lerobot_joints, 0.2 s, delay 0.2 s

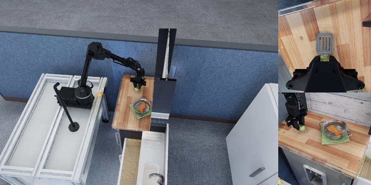R joints 25 19 20 3 49 -54, 291 141 32, -1 -1 -100, 98 -21 -1, 19. Camera 404 -693 1028, -8 62 -78, 99 13 0
{"j1.pos": 25.5, "j2.pos": 19.2, "j3.pos": 20.3, "j4.pos": 3.1, "j5.pos": 48.5, "j6.pos": -54.2, "grip.pos": 38}

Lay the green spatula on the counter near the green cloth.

{"j1.pos": 25.0, "j2.pos": 20.7, "j3.pos": 21.5, "j4.pos": 3.8, "j5.pos": 45.3, "j6.pos": -54.8, "grip.pos": 0}
